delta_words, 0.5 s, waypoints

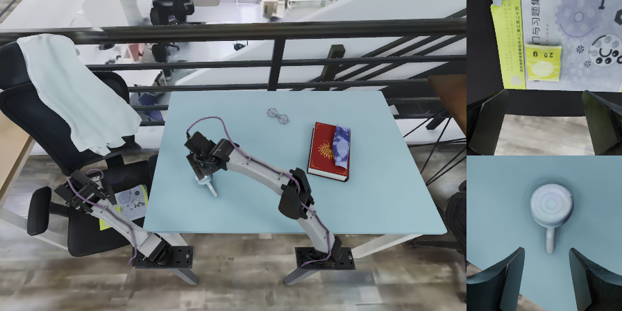R -116 829 472, -35 84 42, 81 5 58, 52. L -647 1147 457, -14 90 40, 94 0 34, 87. Camera 974, -1 84 55, 100 1 0

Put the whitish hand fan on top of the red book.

R right 6 down 23 near 3 tipnear 1 cw 1 tipright 4 open 1 L left 5 down 1 away 7 tipaway 4 cw 2 tipleft 1 open 1
